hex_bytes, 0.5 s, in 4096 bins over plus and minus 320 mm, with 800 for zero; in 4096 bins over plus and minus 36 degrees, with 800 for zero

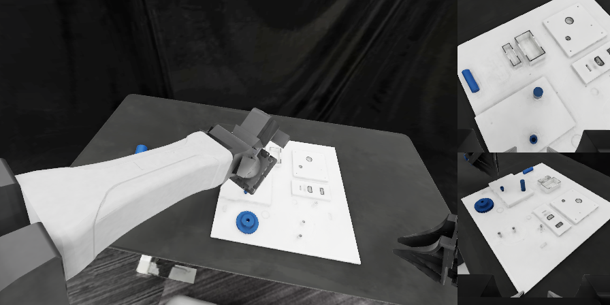R 390 431 95, -55 59 59, 74 2 67, 30. L 70 463 257, 36 84 41, 76 0 -65, 37. Camera 548, 4 79 61, 100 -5 0

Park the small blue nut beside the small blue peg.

80080080080080080098F8007FE81A800800800803
